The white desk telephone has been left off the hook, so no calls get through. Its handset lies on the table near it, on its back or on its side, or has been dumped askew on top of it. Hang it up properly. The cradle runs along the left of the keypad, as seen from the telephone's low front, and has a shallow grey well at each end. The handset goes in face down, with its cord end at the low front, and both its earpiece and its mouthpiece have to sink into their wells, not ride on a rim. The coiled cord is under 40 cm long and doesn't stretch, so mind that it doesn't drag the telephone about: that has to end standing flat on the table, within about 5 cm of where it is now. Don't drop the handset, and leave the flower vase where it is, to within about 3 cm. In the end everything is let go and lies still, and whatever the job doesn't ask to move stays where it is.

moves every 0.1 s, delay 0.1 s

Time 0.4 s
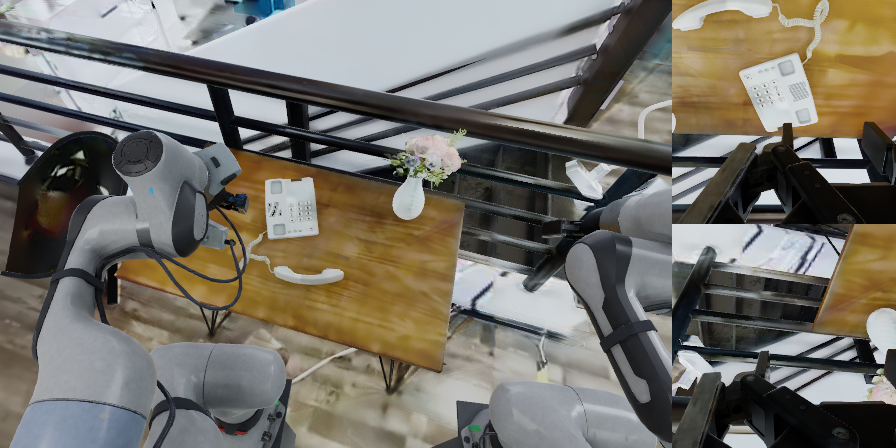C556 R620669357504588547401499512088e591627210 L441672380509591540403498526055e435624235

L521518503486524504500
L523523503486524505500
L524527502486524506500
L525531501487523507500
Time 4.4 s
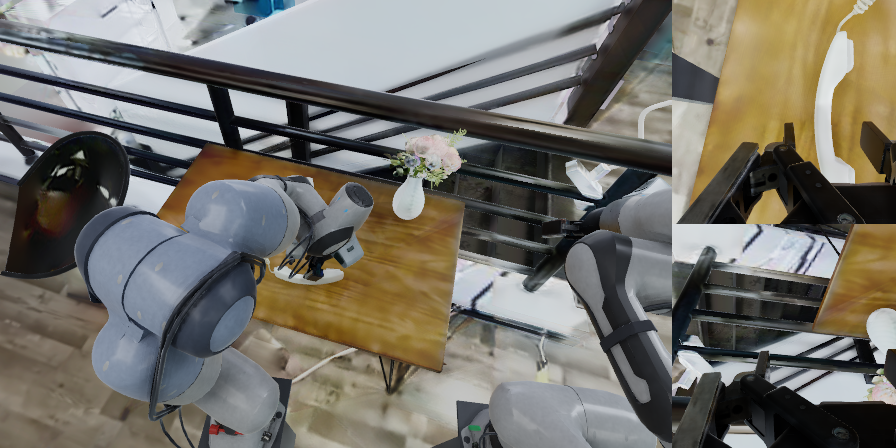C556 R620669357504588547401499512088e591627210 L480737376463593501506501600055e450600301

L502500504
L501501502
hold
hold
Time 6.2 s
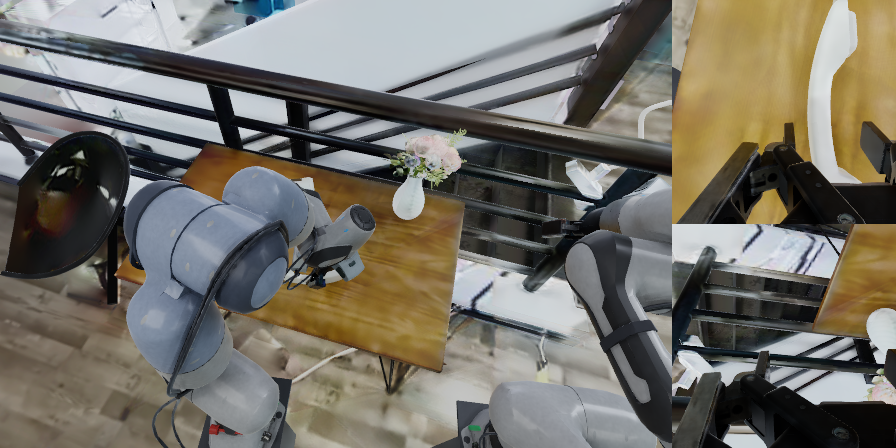C556 R620669357504588547401499512088e591627210 L480755378461592507508496600055e458603315

L494509500502497499500
L494508500502497499500
L493508499501497499500
L493510498
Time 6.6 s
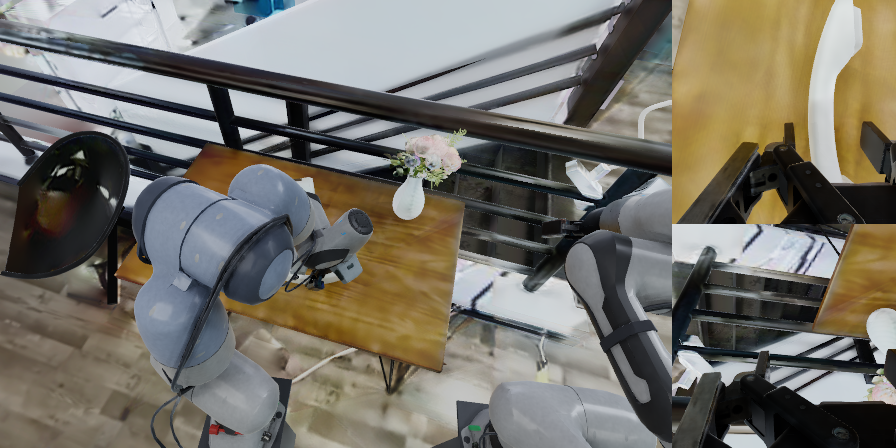C556 R620669357504588547401499512088e591627210 L479757379461592507508495600055e459604317

L493511498
L493512498
L494509498
L495506498
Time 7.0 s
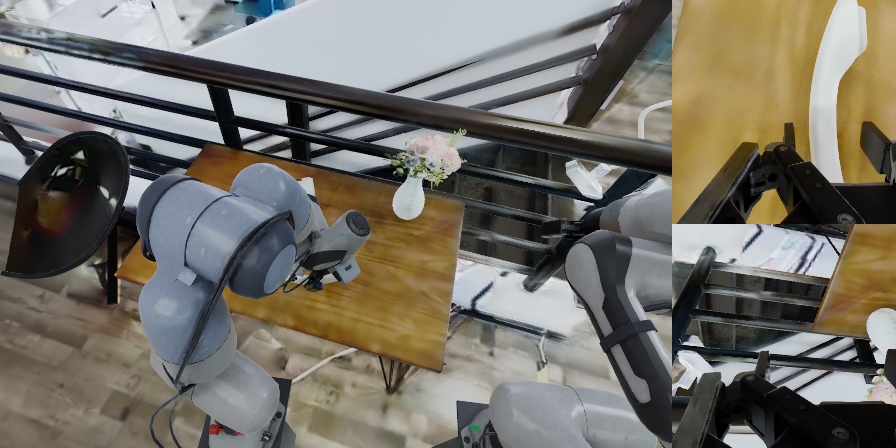C556 R620669357504588547401499512088e591627210 L478760379461592507508496600055e460605319

L497503498
L497501499
L498501499501497499500
L498501498
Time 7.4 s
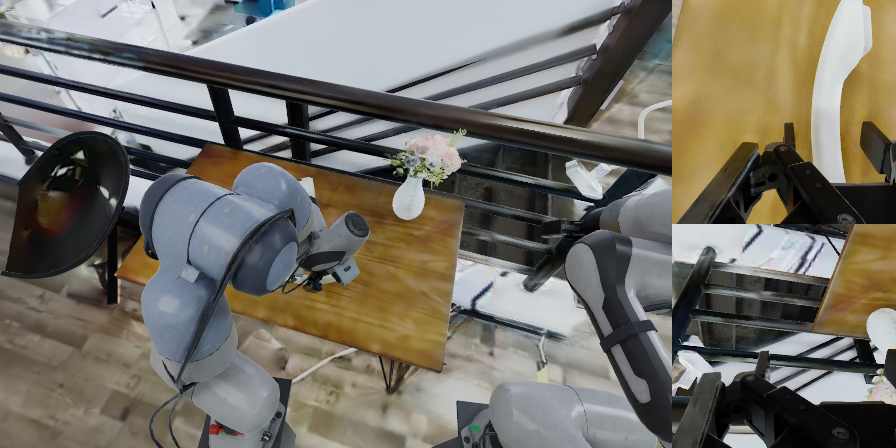C556 R620669357504588547401499512088e591627210 L477760379461592507507495600055e460606320

L499501497
L500501496
L500501496
L500501496
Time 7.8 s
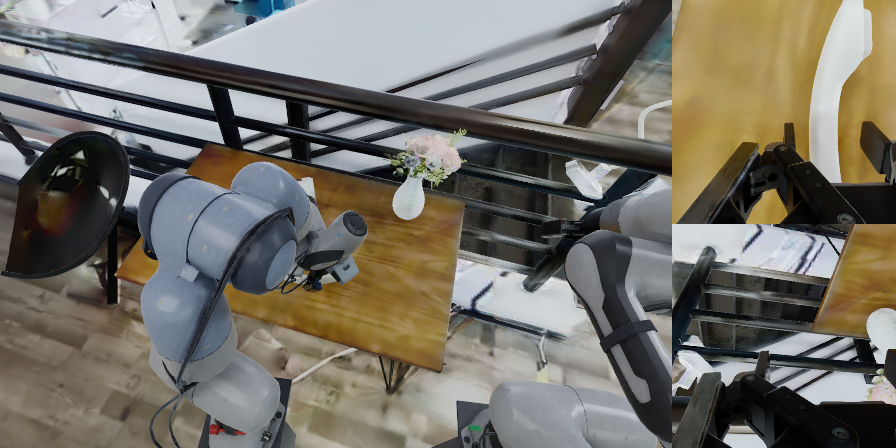C556 R620669357504588547401499512088e591627210 L477761379462592507505495600055e460606320

L499500497
hold
hold
hold
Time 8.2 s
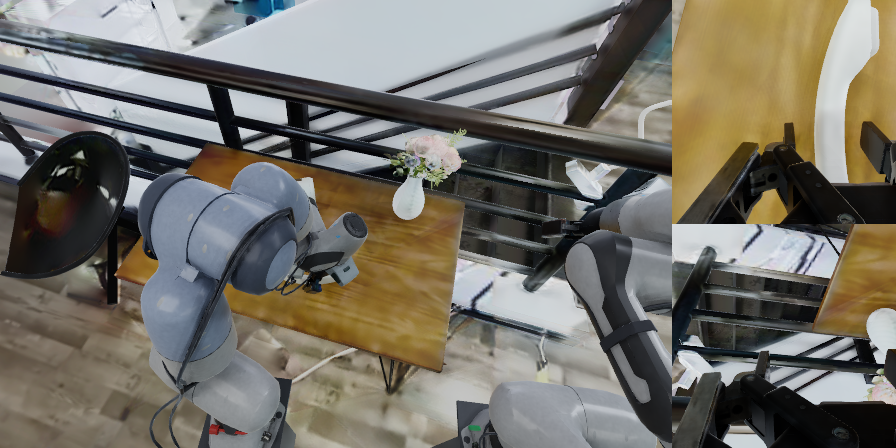C556 R620669357504588547401499512088e591627210 L477761378462592506505495600055e460606320

hold
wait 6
L500499501500501500460
L500499501500501500460
L500499500500500500460
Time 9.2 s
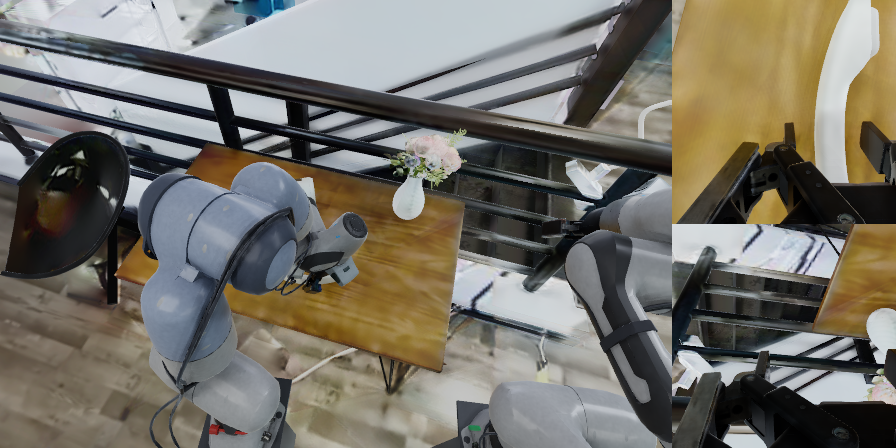C556 R620669357504588547401499512088e591627210 L477761378462592507505495600047e460606320

L500499500500500500460
L500499500500500500476
L500499500500500500480
L500499500500500500481
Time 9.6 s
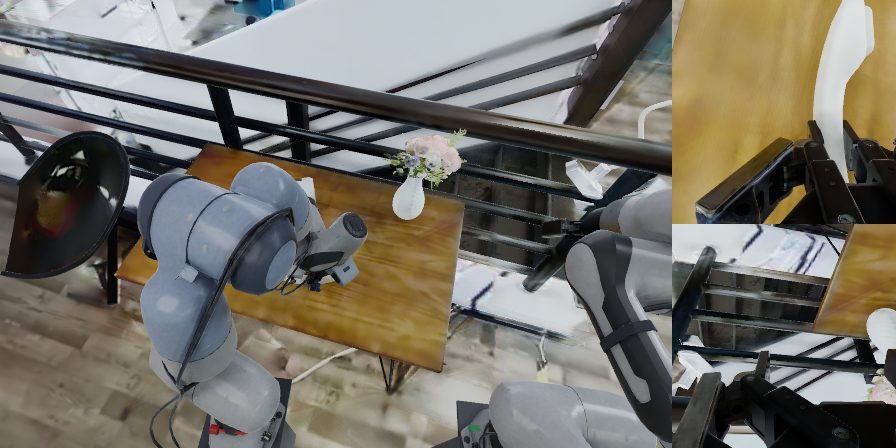C556 R620669357504588547401499512088e591627210 L477761378462592507505495600019e459606320

L500499500500500500481
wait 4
L499485498497500501490
L498470495494499501490
L497464492487497501490
L498462492481495501490
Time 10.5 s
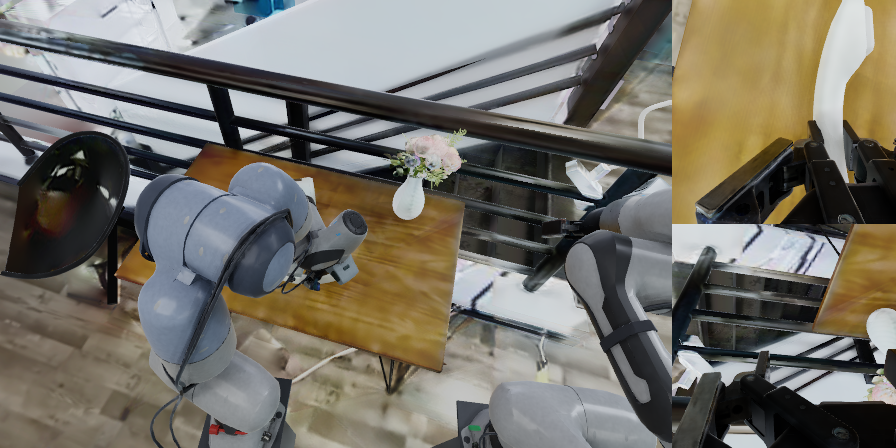C556 R620669357504588547401499512088e591627210 L477758377461592503505498600019e459605319

L499467492477494500490
L501474493475494499490
L504483492474494499490
L506489491473494499490
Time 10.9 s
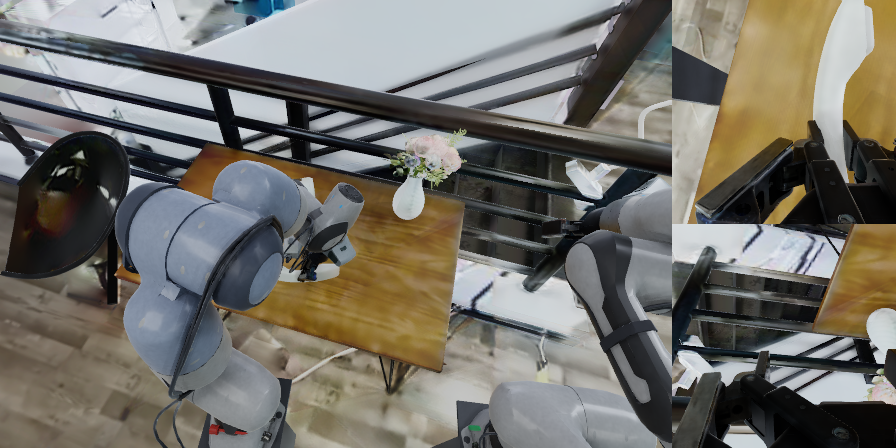C556 R620669357504588547401499512088e591627210 L474748374461591483500518598019e456603314

L509495491472493499490
L511501492471493498490
L514506494470493497490
L515509495470493497490
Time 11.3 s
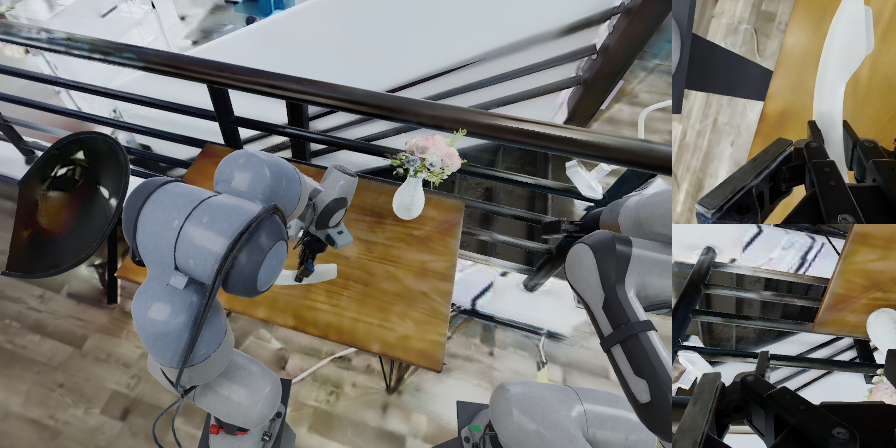C556 R620669357504588547401499512088e591627210 L473743371464584460495541591019e457605319

L517512496470493497490
L520514497470493496490
L523516498470492495490
L525518499470492495490
